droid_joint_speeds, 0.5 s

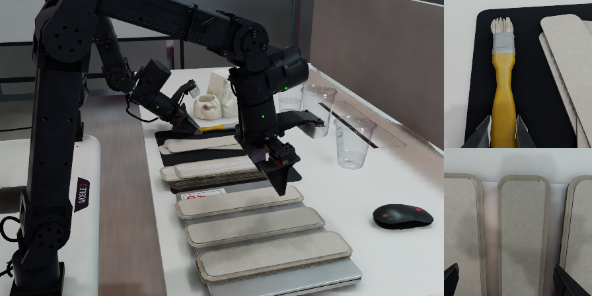R joints 14 100 82 -56 3 9, 375 -215 106, 23 1 -97, 8 -100 0, 81. L joints -8 87 14 38 -4 -1, 325 269 12, 79 -5 -60, -6 -100 0, 22. Camera 143 -899 475, 19 90 -40, 98 -21 0

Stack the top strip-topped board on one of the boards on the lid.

[0.00, 0.00, 0.00, 0.00, 0.00, 0.00, 0.09, 0.02, -0.01, 0.00, -0.02, 0.01, 0.01, 0.63]
